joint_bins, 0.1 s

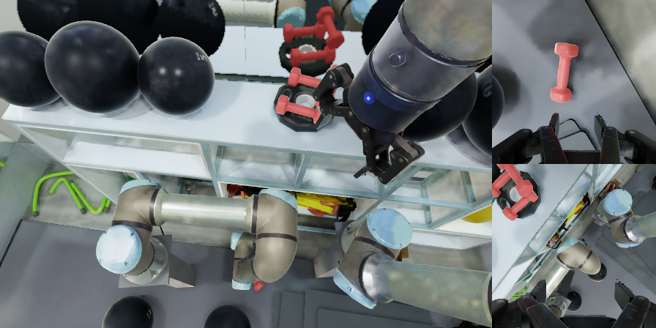R joints 140 -113 59 -44 -90 -66, 28 -124 1268, 8 10 -99, -88 -46 -11, 87. L joints -9 0 106 -196 -106 36, -4 -58 177, -26 3 -97, 69 -70 -20, 50. Camera -172 19 1629, 46 -1 -89, -7 -100 -2

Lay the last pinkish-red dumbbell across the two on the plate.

128 128 128 128 128 128 255 127 139 125 119 128 133 146
